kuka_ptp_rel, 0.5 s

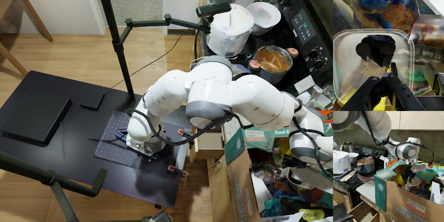R joints -8 24 6 -103 -2 127 -81, 649 -32 628, 0 1 -100, -98 20 0, 44. Camera 161 -354 1513, -12 47 -88, 97 24 0

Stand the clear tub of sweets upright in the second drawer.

PTP_REL {A1 -0.08, A2 -0.11, A3 0.12, A4 -0.14, A5 -0.06, A6 0.03, A7 0.07}
GRIP(44.0)
